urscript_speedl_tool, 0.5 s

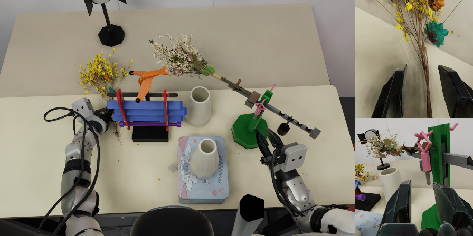R 209 690 317, -33 0 94, 93 17 33, 22. L -222 833 466, 16 47 87, 84 -53 13, 32. Camera 864, 0 89 46, 100 1 0

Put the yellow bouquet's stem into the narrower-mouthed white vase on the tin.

speedl(in_tool([0.000, 0.000, 0.000, 0.00, 0.00, 0.00]), a=5) # right
rq_move(185) # right
speedl(in_tool([-0.018, 0.010, 0.017, 0.09, -0.01, 0.09]), a=5) # left
rq_move(156) # left
